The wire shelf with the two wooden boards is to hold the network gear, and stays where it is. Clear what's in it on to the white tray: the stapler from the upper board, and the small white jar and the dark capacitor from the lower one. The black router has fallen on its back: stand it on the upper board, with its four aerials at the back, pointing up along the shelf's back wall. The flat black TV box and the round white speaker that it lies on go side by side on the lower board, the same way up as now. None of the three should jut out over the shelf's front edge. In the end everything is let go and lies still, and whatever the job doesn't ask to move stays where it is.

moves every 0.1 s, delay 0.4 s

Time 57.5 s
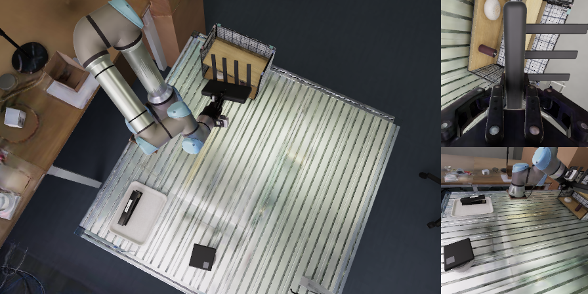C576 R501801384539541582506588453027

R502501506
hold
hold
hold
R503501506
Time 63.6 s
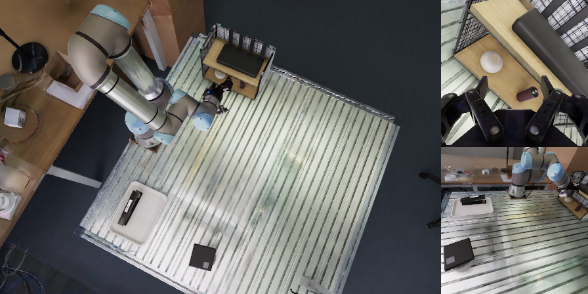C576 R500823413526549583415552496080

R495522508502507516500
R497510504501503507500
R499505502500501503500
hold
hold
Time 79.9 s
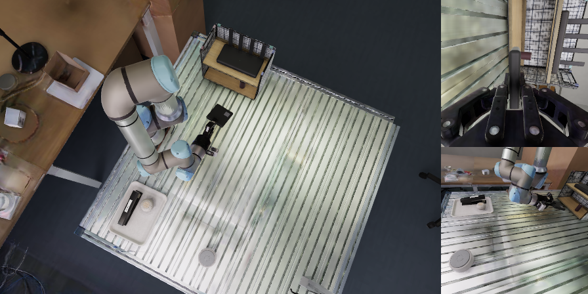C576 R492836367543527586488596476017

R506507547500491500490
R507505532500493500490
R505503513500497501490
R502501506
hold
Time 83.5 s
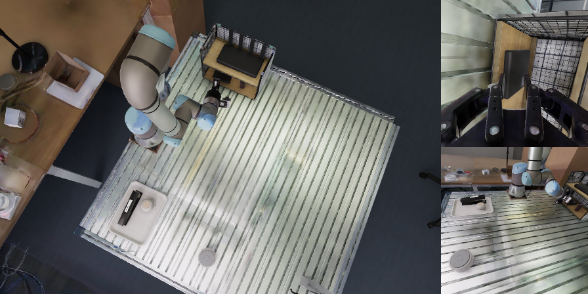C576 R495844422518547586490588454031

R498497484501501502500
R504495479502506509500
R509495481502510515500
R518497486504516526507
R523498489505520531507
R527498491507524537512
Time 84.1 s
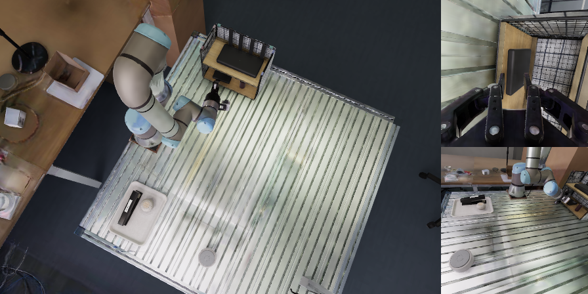C576 R494843418518547587488588455031

R528498492508525537506
R528498491509525538510
R528498492509525538506
R528497491509526538510
R528498492509526538506
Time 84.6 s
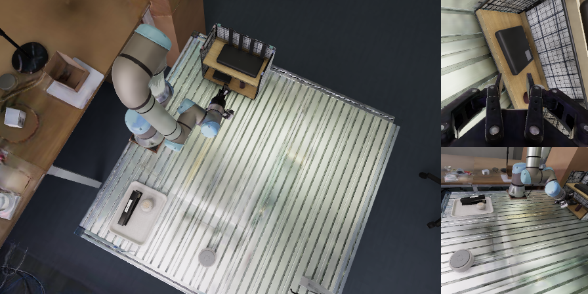C576 R503842412521549585440575472040

R526498492509524534508
R523499493508521530500
R516499495506515521505
R511500497504510515500
R505500499502504506500
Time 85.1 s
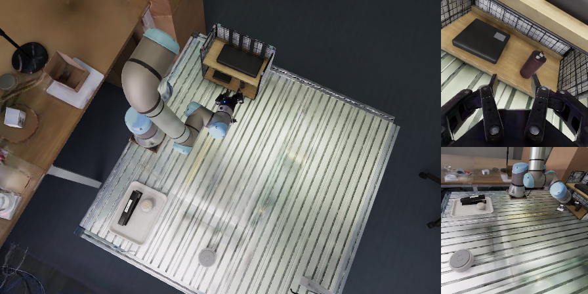C576 R516841408526551582405528513053

R502500500501502502500
hold
hold
hold
hold
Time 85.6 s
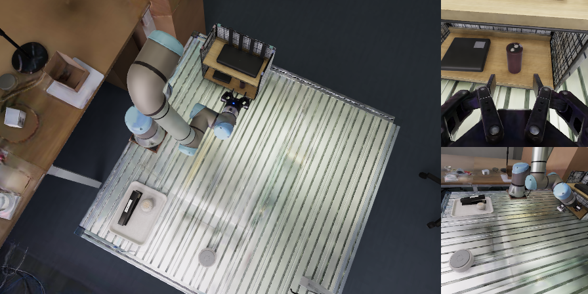C576 R522840406527552581405500532058

R503504508
R506507517
R510511532
R513512539
R511509536
R508505527
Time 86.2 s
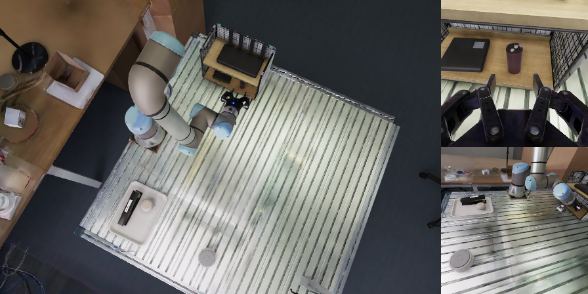C576 R522840406528551581405500533058

R504501512500499501460
R502501505500499501460
R500500500500500500460
R500499500499500499460
R500500500500500500470
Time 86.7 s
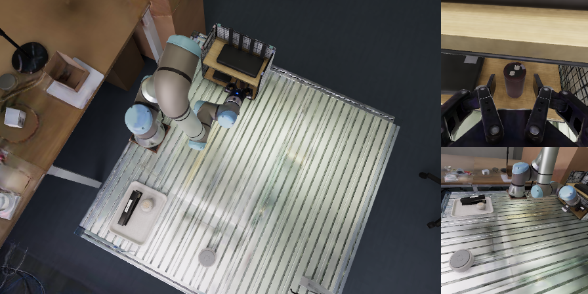C576 R527845421528551581405500532058

R500500500500500500470
R501500500500500500470
R500500500
hold
hold
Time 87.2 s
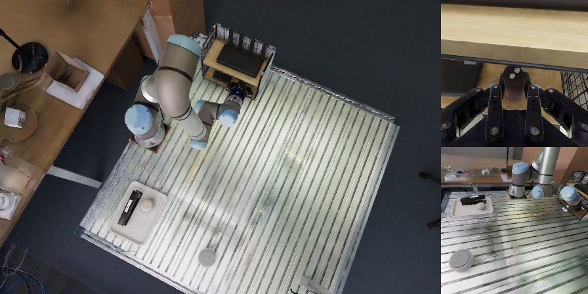C576 R527845422527551581405499532030

hold
R498494495
R496489489
R491485472
R486485460
R480486449
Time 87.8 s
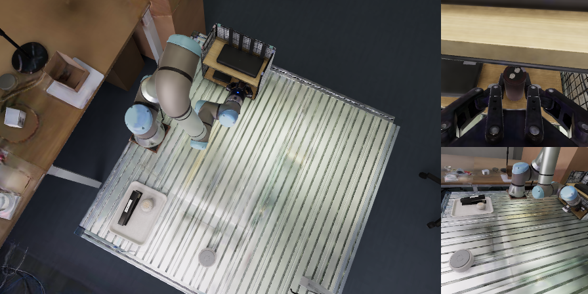C576 R527845422527552581405499532030

R477488448
R472490444500498499490
R468491442
R463491439500496499490
R461493439500496500490
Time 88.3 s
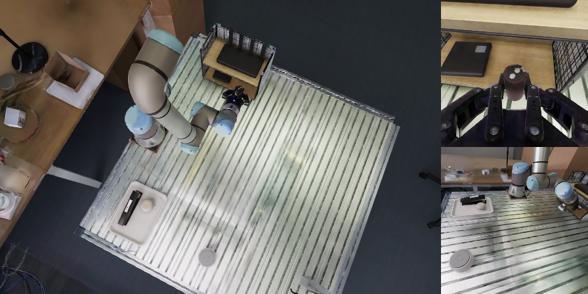C576 R522839409527552581405499532030

R459493439500495500490
R458494440500496500490
R457494440500496499490
R456495440500496499490
R456495439500495500490
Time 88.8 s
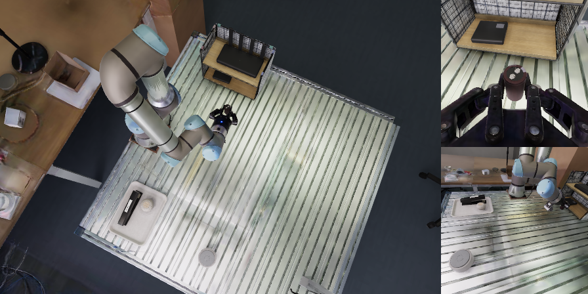C576 R505835380523551583404499527030

R457495440500495500490
R457495440500495500490
R456495441500496500490
R456495440500496500490
R456495441500496500490
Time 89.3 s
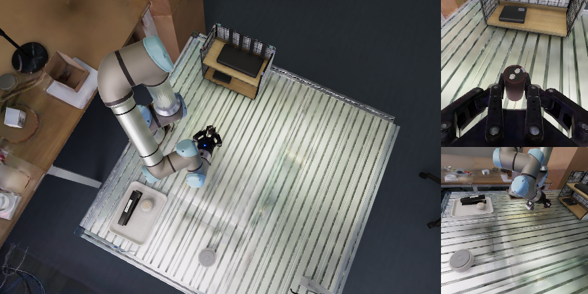C576 R485833353517552584402500520030

R457495440500496500490
R456495441501495500490
R456495440501495500490
R456495441501495500490
R456495441500496500490
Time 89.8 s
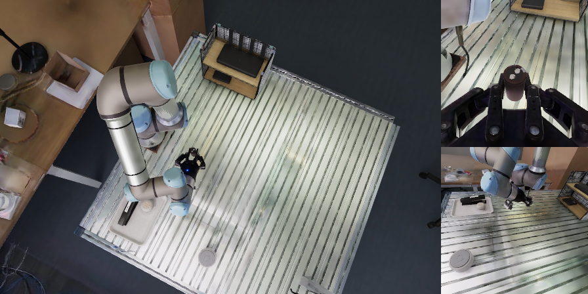C576 R464831326511552585401500513030

R456495441500496499490
R456495441500496499490
R456495441500495500490
R456496441500495500490
R456496440501495500490
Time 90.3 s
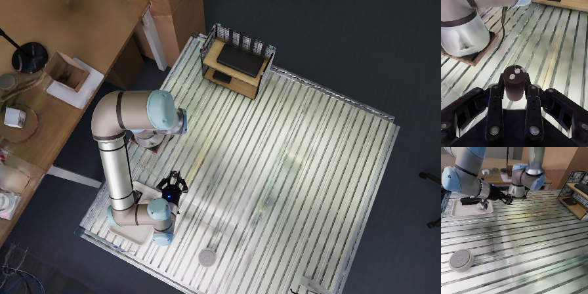C576 R446829302504552586400499506030

R456498441501496500490
R456499441501496500490
R456512446500496500490
R457523448500497500490
R465536462
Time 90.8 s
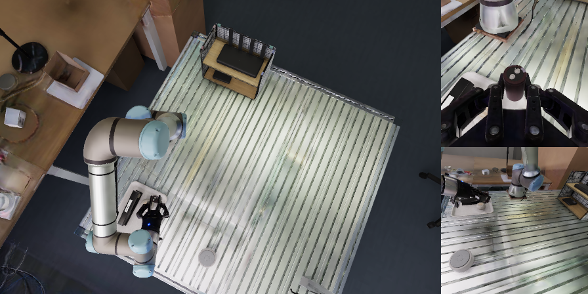C576 R426826275498552585400500498030

R472540471500499500490
R484534486
R489525491
R496512498
R498506499
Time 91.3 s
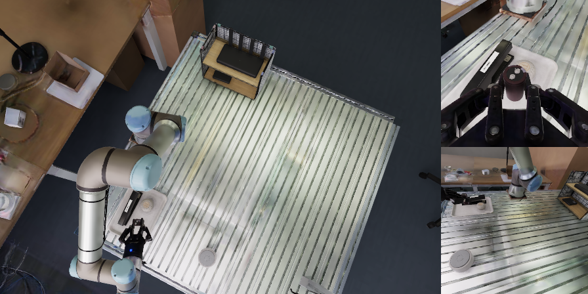C576 R406834250493552585400499493030

hold
hold
hold
R500505500
R500510500
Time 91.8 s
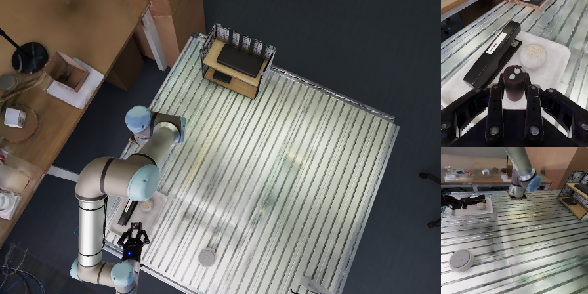C576 R402843247493552585400499492030

R499513500
R500513501
R500508501501500499522
R500504501501500499522
R500500500501500500522
R500500500500500500515
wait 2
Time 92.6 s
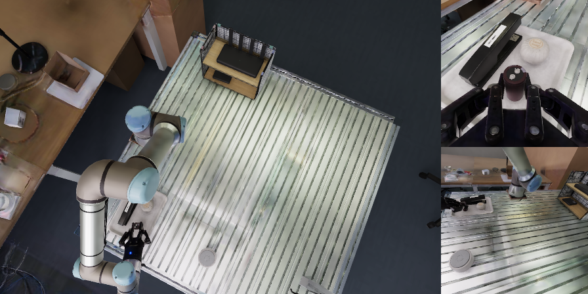C576 R402847247493552585400500492034

hold
hold
R500494494
R501489489
R505478475500501500500
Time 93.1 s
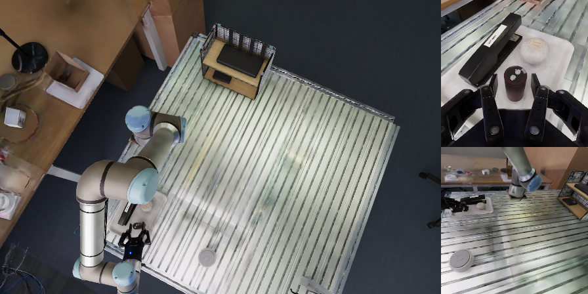C576 R402847247493551586400500492052

R509473468500502500500
R523477460501508500505
R535486461502513500505
R551498460503519500512
R559503460503521500507
R564507459503523500513
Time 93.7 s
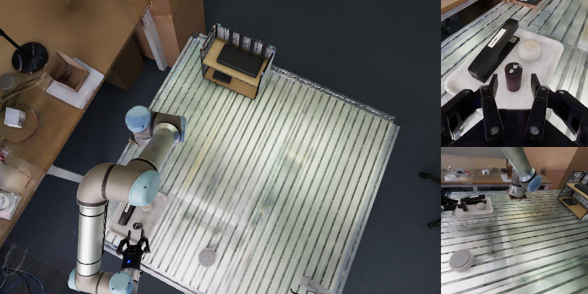C576 R404839238495551586400500494052

R565507459503524499507
R564507459503524499513
R564507460504524498507
R565509462504524498513
R566511464503525498507
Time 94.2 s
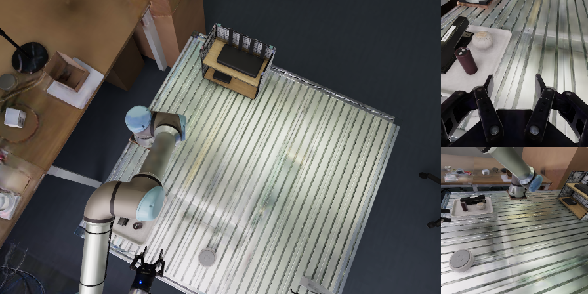C576 R428838220521548585403500524067

R561514475503523499510
R554515483502520499500
R538514496502514499500
R525509501500509499500
R510505504500504499500
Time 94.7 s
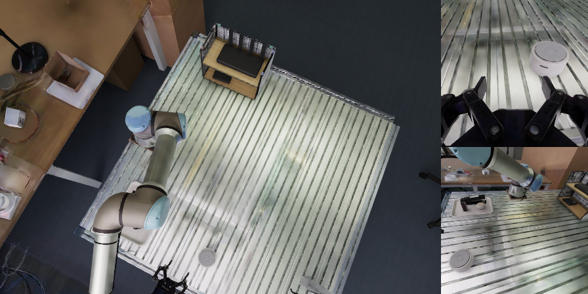C576 R457841202553543573419500559083

R504501502
hold
hold
hold
hold
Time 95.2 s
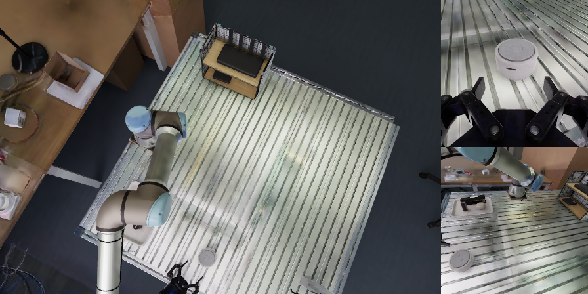C576 R471847201566540563431500573087

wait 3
R507503505
R513505510
R524509520
R531510526
R530508526
R524504521
R517501515
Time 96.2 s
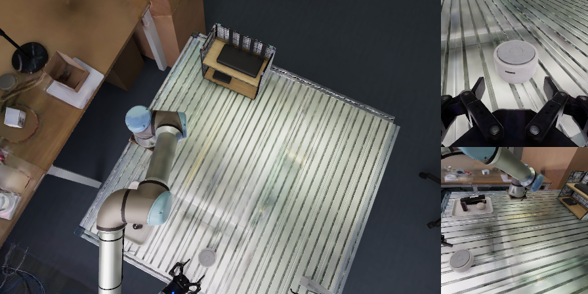C576 R474848203566540563431500573087

R515501514
R509500508500499500460
R504500504500499500460
R501500500500500500460
R501502500500500501460
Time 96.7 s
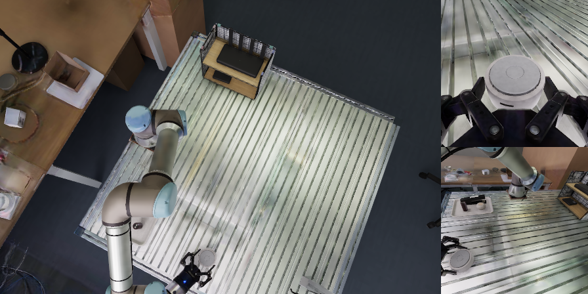C576 R485850212566540563431500573087

R501501500500500501460
R500500500500500500460
hold
hold
hold
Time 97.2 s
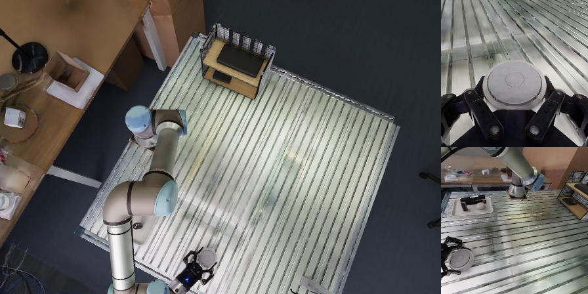C576 R486850214566540563431500573082

hold
R500492500
R500483501
R501471511500499500490
R503467521
R507476544500497500490
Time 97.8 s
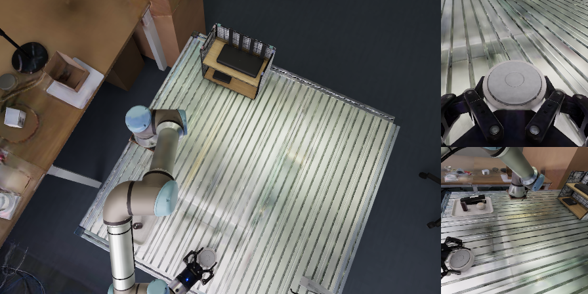C576 R486850214566540563431500573082

R510488559499496500490
R512497574499495500490
R512498577500495500490
R513499580500495500490
R512500580500495500490
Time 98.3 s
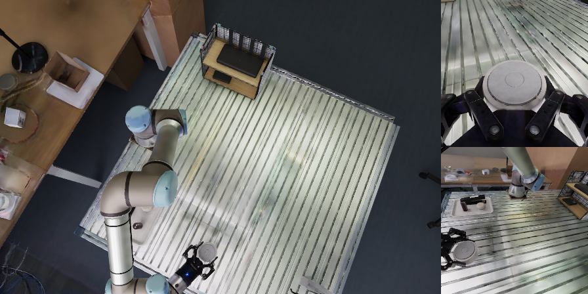C576 R488839224565540564430500571082

R512500580499495500490
R512500580500495500490
R513499579500495500490
R513499579500495500490
R513499579500495500490
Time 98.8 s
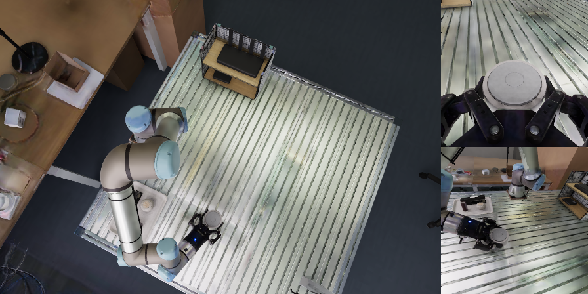C576 R493839255560541569425500566082

R512500580500495500490
R512500580500495500490
R512500580500495500490
R513499579500495500490
R512500579500495499490
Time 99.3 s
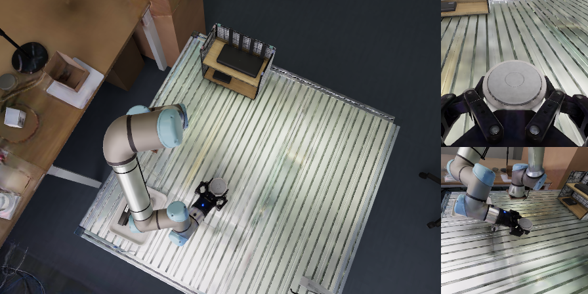C576 R498839291555541573420500560082

R512500579500495499490
R512500580500495500490
R513499580500495500490
R512500580500495500490
R512500580500495500490
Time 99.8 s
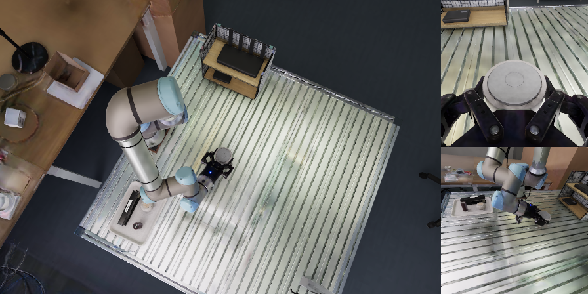C576 R504839327549541577416499554082

R513501580500495500490
R515502579500495500490
R516504579500495500490
R517505572500495500490
R518506565501496500490
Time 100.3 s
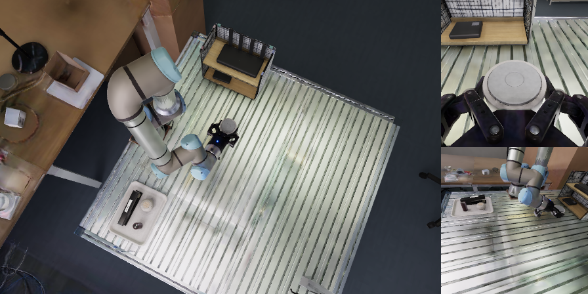C576 R510839367542541581411500546082

R514506545
R510505532501498501490
R504503513
R502501507
hold
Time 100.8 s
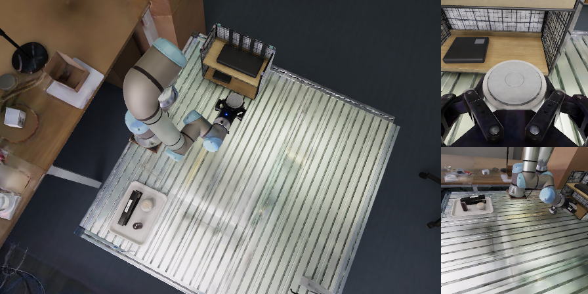C576 R518841399536541584408500540082

hold
R502501507
R505501513
R509501524
R512501531
R515502540
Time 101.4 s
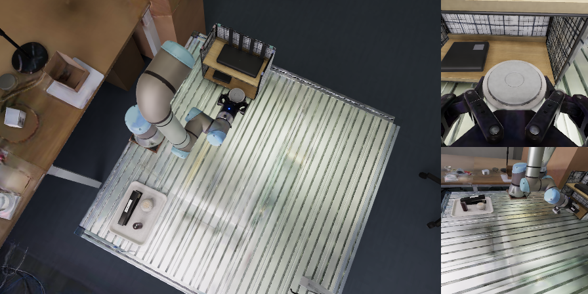C576 R520842404535541584408500539082

R517503544
R516504541
R514506537
R509506525
R506506517
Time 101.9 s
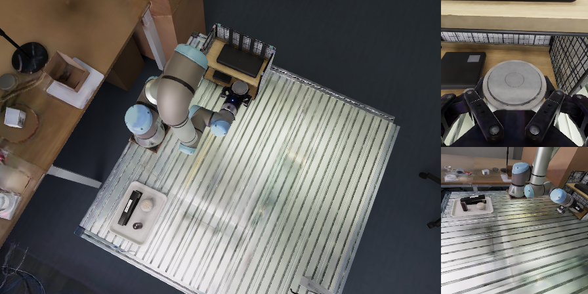C576 R525842417535541584408500539082

R502504506500500500514
R501502503500500500506
R500501501500500500506
hold
hold
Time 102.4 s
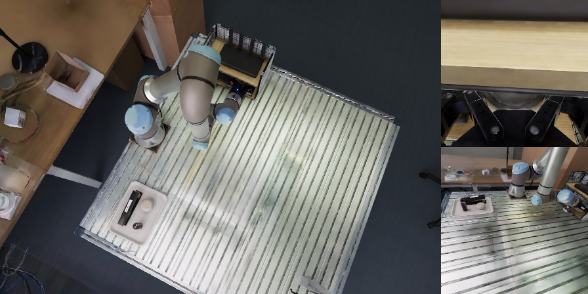C576 R530844429535541584408500539082

hold
hold
R498500495
R495500489
R491499479
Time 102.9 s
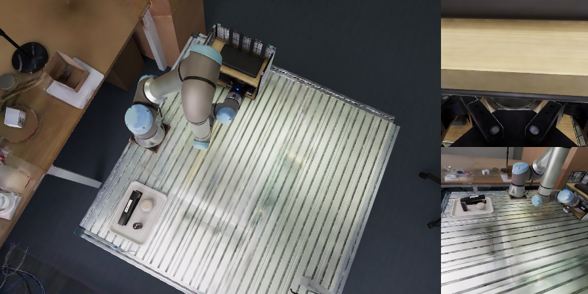C576 R530845430535541584408500539088

R489498473
R487496466
R486494463499500500500
R485489462498500500500
R486485462496500500500
R487482466496500501500
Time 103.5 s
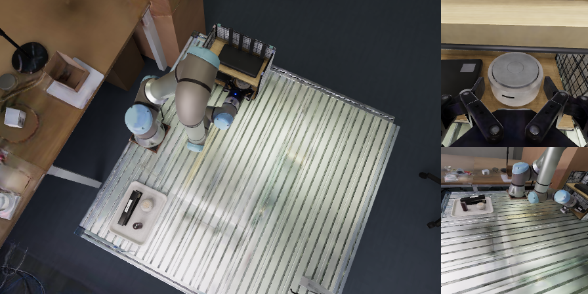C576 R527845422535541584408499538088

R488481469496500501500
R491485478497500501500
R494489483
R497495492
R500497496
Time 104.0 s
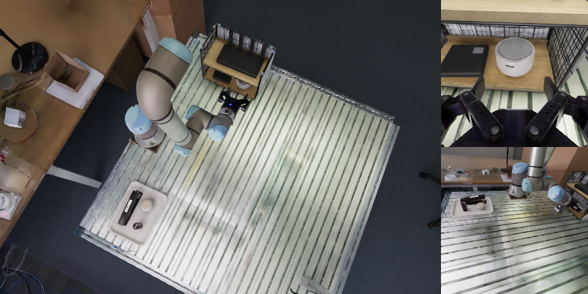C576 R520840406534545583408500538088

hold
hold
hold
hold
hold
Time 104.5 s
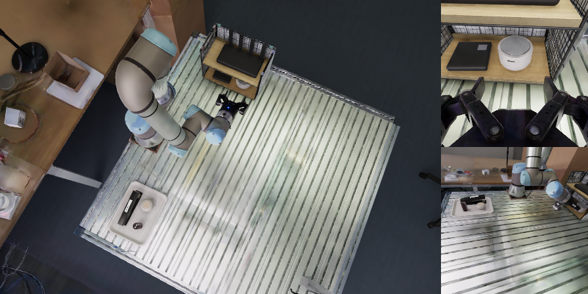C576 R518836401534547582408500538088

hold
hold
hold
hold
hold
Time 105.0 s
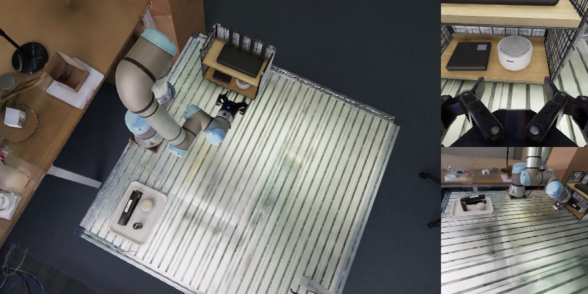C576 R518836401534547582408500538088

hold
hold
hold
hold
